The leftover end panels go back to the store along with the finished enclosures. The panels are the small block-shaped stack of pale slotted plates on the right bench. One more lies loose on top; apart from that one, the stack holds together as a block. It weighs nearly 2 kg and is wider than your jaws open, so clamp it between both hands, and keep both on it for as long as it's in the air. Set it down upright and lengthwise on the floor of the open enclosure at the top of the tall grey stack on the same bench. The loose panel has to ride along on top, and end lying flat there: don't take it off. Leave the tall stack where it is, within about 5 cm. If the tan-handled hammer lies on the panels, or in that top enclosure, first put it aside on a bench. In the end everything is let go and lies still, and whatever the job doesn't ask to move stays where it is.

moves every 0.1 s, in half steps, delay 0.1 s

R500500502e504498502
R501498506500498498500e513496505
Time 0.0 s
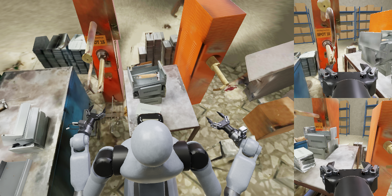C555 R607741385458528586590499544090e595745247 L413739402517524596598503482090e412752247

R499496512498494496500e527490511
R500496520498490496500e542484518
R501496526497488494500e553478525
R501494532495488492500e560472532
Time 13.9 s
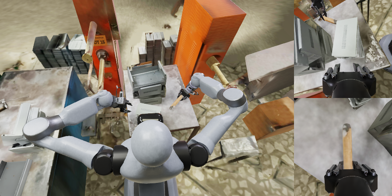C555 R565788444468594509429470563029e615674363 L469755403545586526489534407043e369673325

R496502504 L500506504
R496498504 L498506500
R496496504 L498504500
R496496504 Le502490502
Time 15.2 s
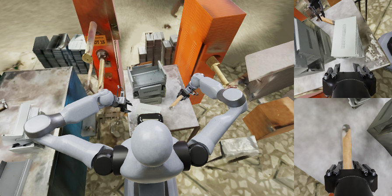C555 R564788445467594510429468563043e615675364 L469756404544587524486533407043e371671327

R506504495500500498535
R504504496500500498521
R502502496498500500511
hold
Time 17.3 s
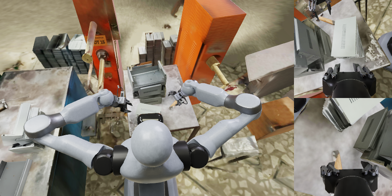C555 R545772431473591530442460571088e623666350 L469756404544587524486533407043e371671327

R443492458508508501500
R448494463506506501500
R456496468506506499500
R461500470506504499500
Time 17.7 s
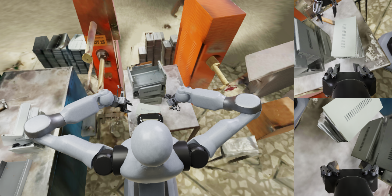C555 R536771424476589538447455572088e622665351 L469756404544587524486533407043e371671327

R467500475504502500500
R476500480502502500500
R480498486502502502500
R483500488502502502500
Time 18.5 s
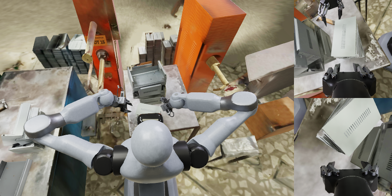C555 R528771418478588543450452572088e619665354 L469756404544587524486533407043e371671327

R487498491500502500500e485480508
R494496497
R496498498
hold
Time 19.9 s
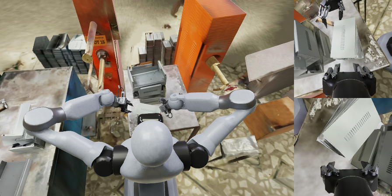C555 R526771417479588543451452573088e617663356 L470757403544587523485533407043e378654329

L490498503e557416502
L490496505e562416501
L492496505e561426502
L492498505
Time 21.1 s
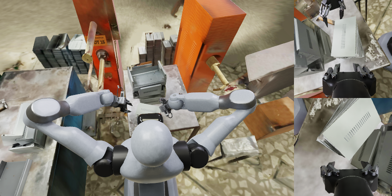C555 R526771417479588543451452573088e617662356 L469756404544587524486533407043e390637330

hold
R496502496502496498500 L504514500502500500500
R491504493500494496500 L508528497506502497500
R489506489499492494500 L511544491504502498500
R487508487499490492500 L513552489504500498500
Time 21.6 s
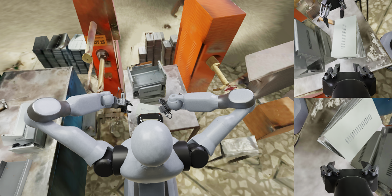C555 R525771416479588543448453571088e615661357 L470759404545585527486537408043e390638332

R485508488499490494500e468472518 L511550491
R483508488499490494500e465470516 L511544489
R489508493500494496500 L508534495
R491508495 L508526495
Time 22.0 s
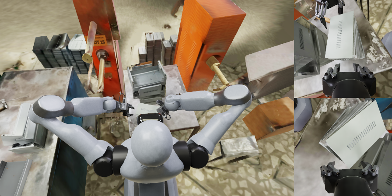C555 R521772414480589542442455568088e610657360 L473768403545584528486538409043e390642337

R489506495 L510514497
R485504496e473482513 L514506497
R486502498e469476513 L516502496
R490500501 L516502496
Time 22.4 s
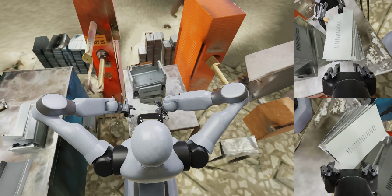C555 R518773413480589541441455568088e607656362 L475770402545584528486538409043e392643340

R492502503 L514502497
R490502503 L512502497
R488496501e480480502 L512498497500504498500
R486492499500496504500e484474498 L515490494502506496500
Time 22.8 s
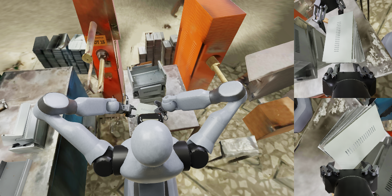C555 R518773413481589541442456568089e604654364 L476770402545585529486538409043e392643341

R486490499502494504500 L515490494501504494500
R486492501 L515492494
R486492501 L515494494
R486492501 L515494494
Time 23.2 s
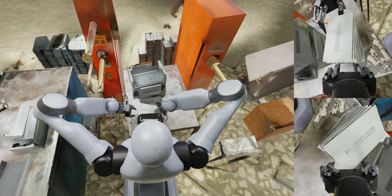C555 R518773413480589541441456568089e602651363 L476770403546584529486539409043e392643341

R486492501 L515494494
R486492501 L515494494
R486492501 L515494494
R486492501 L515494494
R486492501 L515494494
R486492501 L515494494
R486492501 L515494494
R486492501 L515494494
R486492501 L515494494
R486492501 L515494494
R486492501 L515494494
R482492502 L521490494
R478490502502494504500 L525488493500504496500
R474488503503494506500 L529486491501506494500
R470486501503494508500e482480498 L533484490501508492500
R466484502503494508500e478474498 L537482490501508492500
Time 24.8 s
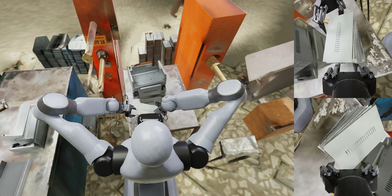C555 R518773413481589541441456567090e602651363 L476770403545584529486539409043e392643341

R464482502503492508500 L543480487501508490500
R460480502503490508500 L547478487501508490500
R456478503505490510500 L551476487501508490500
R452476503505490510500e480478498 L555474486503510488500
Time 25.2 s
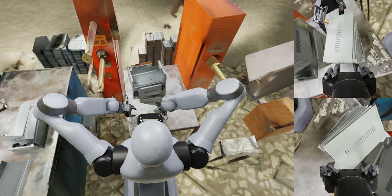C555 R518773413481589541441456568090e599647363 L476770403545584529486539409043e392643341

R448474504505490512500e475474497 L559470484502512486500
R448466504505488512500 L559464484502510486500
R448460504505488512500 L561458483502510486500
R446448506507488511500 L561448485502510486500
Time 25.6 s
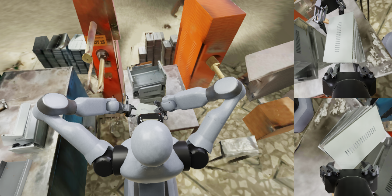C555 R518773412481589540440457568090e596644362 L477769403545584529486539409043e392643340

R445440508507488513500e490468479 L561440487502510486500
R445428508507488513500e489460471 L561430487503510488500
R443420510507488511500 L561422489505508487500
R443410512507488511500 L559412492505506487500
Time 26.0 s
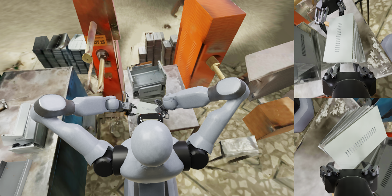C555 R519768412480589540440456567090e596640358 L478764402546584528486538409043e392641338

R443402514505488512500 L557408492503504488500
R445394516507486511500 L556402498505504489500
R445390516507486511500 L553400502507504489500
R445388516507486511500 L551398503507502489500
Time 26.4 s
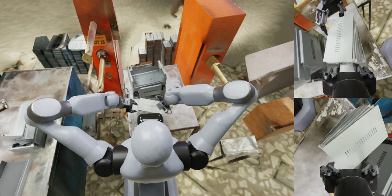C555 R521755414479590539437457565090e600634349 L480750402546584529489538408043e391636330

R445388516507486511500 L549398503505502491500
R445388516507486511500 L551396507507502491500
R448388518507488513500 L549396509507502491500
R446388518505486513500 L549396511507500491500
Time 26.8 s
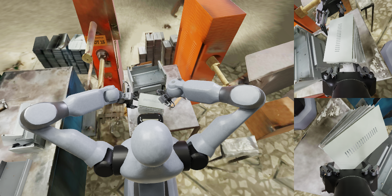C555 R522741416478590538435457563090e602630341 L482735403544584531492538408043e392631322

R446388518505486512500 L548396513507500491500
R444388518507486511500 L546398515507500491500
R442388518505486513500 L546398517507500491500
R440394521505484513500 L544404519507500491500
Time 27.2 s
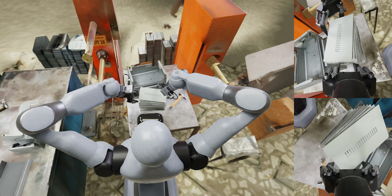C555 R523727420476590537432458559090e604629336 L484721405543584534497539408044e395627317

R438398525505484513500 L545406523507498491500
R433408529505484513500 L544418532507498491500
R427418534505484513500 L540426538507498493500
R422434541503482514500 L539438544505498491500
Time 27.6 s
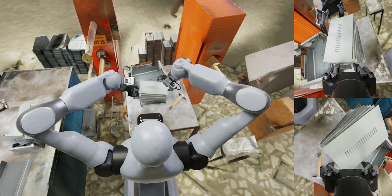C555 R523715427474590536428457555090e602628337 L485710410540584537502539408044e399624316

R418442545501480514500 L540446552505498491500
R413448550502480516500 L540454558505496491500
R411452552504480516500 L541458560505496493500e545480529
R405454550504480516500 L541460562507498491500e545482529
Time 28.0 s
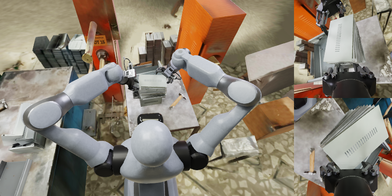C555 R521712439470590533425457550090e597629345 L485705420537584539508539408044e404621320

R400454547504482516500 L539464564507500491500
R396452545502482516500 L537468566505500491500
R394454542502482516500 L537468566505502491500
R390454540502484518500 L537468564505502491500
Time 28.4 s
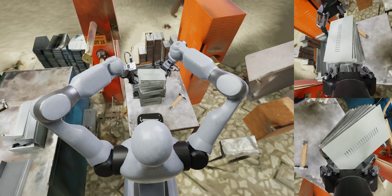C555 R518712453469590531422457545090e590633356 L483704431534584542513539409044e410619326

R385456538502484520500e453524551 L537470562505502491500
R383456537500484520500e453530553 L539470564507504493500
R381456535500482520500 L541472564507504493500
R379454533502482520500 L543472564505504491500
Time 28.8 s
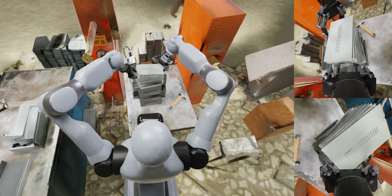C555 R514713466467590529420457542090e582639366 L481704443532585543516540410044e415621334

R379454531502484522500 L545472562505506491500
R378456525500486522500e448540544 L546476555505506493500
R378458521500486522500e450544542 L548478551505506493500
R379462513503484524500 L551484545505508491500
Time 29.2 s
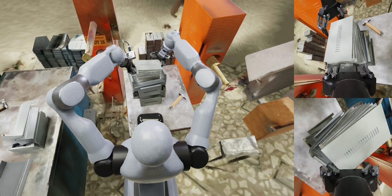C555 R511714478466590528419457540090e573647375 L478704453530585543519539410044e418623340

R382466505502486522500 L554488538505508491500
R387472494500486520500 L558496530505508491500
R388478486500486520500 L561500524505510491500
R389484478500488522500e491518511 L562504517505510491500
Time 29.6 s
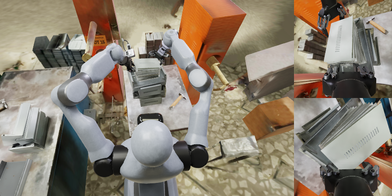C555 R509717484465589528419456539090e568654380 L477707459530585544519539410044e420625345

R389488476500486522500e499520510 L564508513507510491500e501518524
R390488470501486524500 L566508511507510491500e498518522
R394486469500486522500 L571504508505510489500
R398482469500486522500 L575496508505510489500
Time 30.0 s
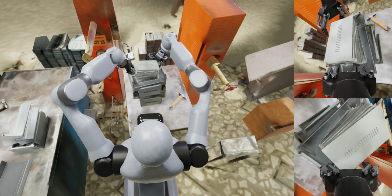C555 R507723485465589529420456540090e569658382 L475714461529585544519540410044e418628347

R398484469500486520500 L577492508505510489500
R398482469500486520500e499514506 L579490508505510489500
R400478468500486520500e501516506 L579486508507510489500
R402470468498488520500 L575482506507510489500e506510515
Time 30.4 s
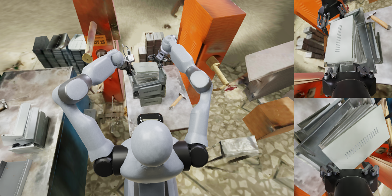C555 R507727486465589529419455539090e571660383 L475718461529585544520540410044e417629349

R404466468498488520500 L571478506505510489500e503510514
R402464470500488520500 L567476507505510489500
R402462472500488520500 L565476507507510489500
R402464472502488520500e496506504 L561476508507510491500
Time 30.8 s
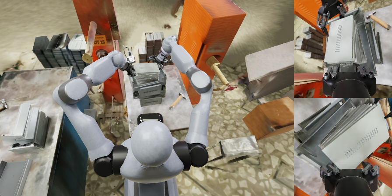C555 R508729486465589528420456540090e572662383 L476720461529585544519539410044e417631350

R404466472500488518500e498510504 L561478506507510491500
R408468470500488518500 L561478504505510491500
R408470472500488518500 L559478504505508489500
R411474473500486518500 L555478502505508489500
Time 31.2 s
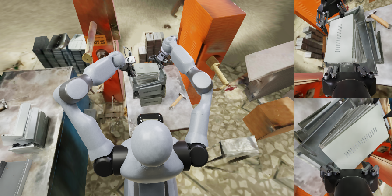C555 R509729486465589529420456541090e573664384 L476722461528585544519540410044e417631351

R413476473500486518500 L553480502505508491500
R419478474500488516500 L552480500505508491500
R423482476500488516500 L548484501505508491500
R431486477499490514500e497514506 L544488499503508492500
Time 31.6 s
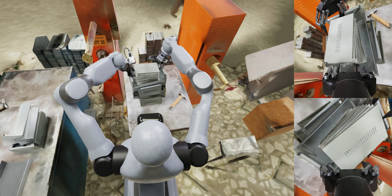C555 R509729486465589530420455540090e574664384 L475722462528585544520540411044e417632351

R437490479499490512500e499516506 L540490498501508492500
R446492482497492512500 L536494496501506494500
R454496485497492510500 L532494495501506494500
R460498486497494508500 L532494495501506494500
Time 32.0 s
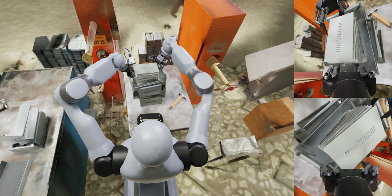C555 R508729486464588530421454540090e575666384 L475724462527585544520540410043e417632352

R464498488499496508500 L530494495501506494500
R469500489499496506500 L528494495499506494500
R473502489498494504500 L526496495500504496500
R477502490498496504500 L524498495
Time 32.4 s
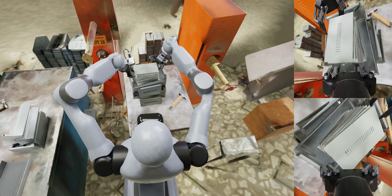C555 R508729486463588530421454540090e575666384 L474724462528585544520539410043e416632352

R481504492 L519500494
R485504494 L517502494
R485504494 L517500494
R483504494 L517500494
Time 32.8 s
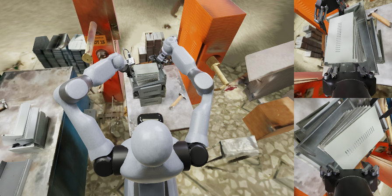C555 R508729486463588530421453540090e575666384 L474724462528585544521540411043e416632351

R483504494 L517500494
R483504494 L517500494
R483504494 L517500494
R483504494 L517500494
R483504494 L517500494
R483504494 L517500494
R483504494 L517500494
R483504494 L517500494
R483504494 L517500494
R483504494 L517500494
R483504494 L517500494
R483504494 L517500494
R494500499498500500500 L508498495498504498500
R504496504500504498500 L496496498496502500500
R504490504 L494490501
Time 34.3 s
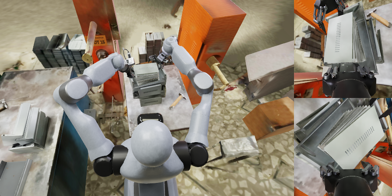C555 R508729486463588530421454540090e575666384 L474725461529585543520539410043e416632351

R504486502 L494486501
R510472503 L490468497
R515458506 L485454494
R521438506 L479436488
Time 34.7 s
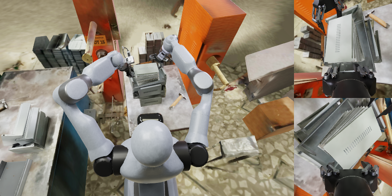C555 R509726486464588530421454541089e574665384 L474722460529586542519537409043e416631350

R524428501 L476426480
R535420488 L476420464
R540418476 L479420452
R539432472 L483434452
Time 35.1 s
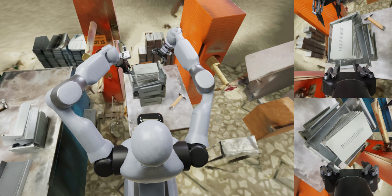C555 R514710485464588530421454541089e575660382 L470706454529586542520538410043e414626341

R529446475 L486446459
R516476484 L491474477
R508492495e503486492 L495492492e505492487
R504504500e500492496 L498504498
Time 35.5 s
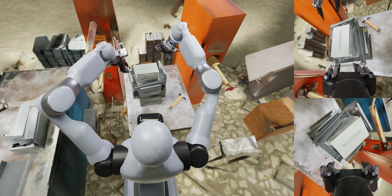C555 R519701481463588530422453541089e579655378 L467697448529586543520538410043e411622333

R506502501
R504502502
R504502502
hold
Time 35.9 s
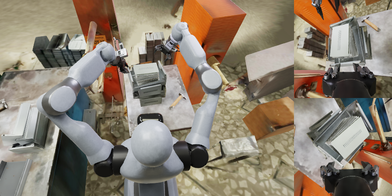C555 R519701481464588530421454541089e579654378 L467697448529586542519538410043e412622333

hold
hold
hold
hold
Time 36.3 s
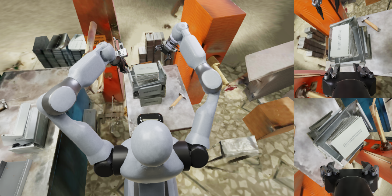C555 R519701481464588530421454541089e579654378 L467697448529586542520538410043e412622333

hold
hold
hold
hold
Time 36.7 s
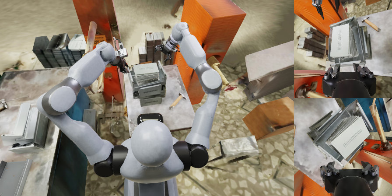C555 R519701481464588530421454541089e579654378 L467697448529586542520538410043e412622333

hold
hold
hold
hold
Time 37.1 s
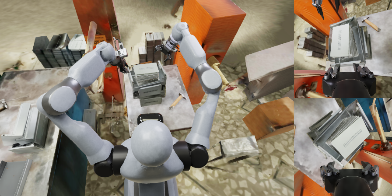C555 R519701481464588530421454541089e579654378 L467697448529586542520538410043e412622333

done
